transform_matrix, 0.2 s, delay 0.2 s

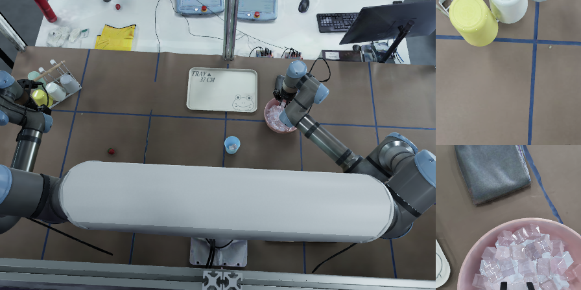R 628 -287 143, 0 0 -100, -45 -89 0, 23. L 457 840 230, -4 1 -100, 6 -100 -1, 88. Camera -173 14 1633, 36 1 -93, 4 -100 1
right matrix: 0.893 -0.449 0.000 0.628 -0.449 -0.893 -0.001 -0.287 0.000 0.001 -1.000 0.143; gripper: 0.023
left matrix: 0.998 0.055 -0.038 0.457 0.056 -0.998 0.011 0.840 -0.037 -0.013 -0.999 0.230; gripper: 0.088

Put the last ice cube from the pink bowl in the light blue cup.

right matrix: 0.894 -0.448 0.003 0.629 -0.448 -0.894 0.002 -0.288 0.002 -0.003 -1.000 0.147; gripper: 0.000
